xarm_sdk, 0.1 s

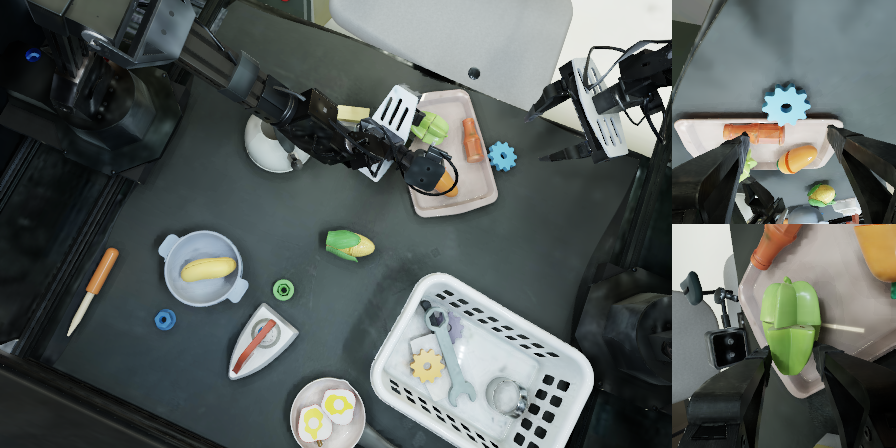R -184 8 45, -63 40 -66, 70 -8 -71, 28. L -227 198 79, 20 -28 -94, 77 64 -2, 60. Camera 151 0 756, -17 -7 -98, -40 92 1
right.set_servo_cartesian([-183.8, 7.9, 44.9, -133.1, -13.4, 69.9])
right.set_gripper_position(398)
left.set_servo_cartesian([-227.4, 197.8, 78.9, -178.5, 20.4, 130.1])
left.set_gripper_position(842)

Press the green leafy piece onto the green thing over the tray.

right.set_servo_cartesian([-194.5, 13.8, 38.6, -133.5, -14.2, 70.0])
right.set_gripper_position(0)
left.set_servo_cartesian([-229.5, 200.4, 75.9, -178.8, 20.0, 130.0])
left.set_gripper_position(850)
